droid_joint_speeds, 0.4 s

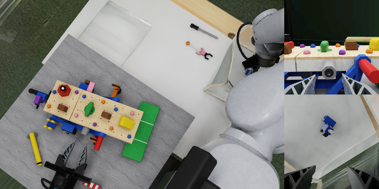R joints -51 16 -23 -104 123 26 -19, -12 -492 140, -25 0 -97, -55 -82 14, 36. L joints 78 -45 -35 -73 -48 -40 -50, 325 52 224, 25 -97 1, -97 -25 0, 31. Camera 124 22 1240, 13 -19 -97, -83 -56 0

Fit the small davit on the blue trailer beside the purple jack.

[-0.02, -0.24, -0.13, 0.24, 0.02, -0.14, 0.16, 0.54, 0.07, -0.04, -0.12, 0.00, 0.05, 0.04, -0.05, 0.60]
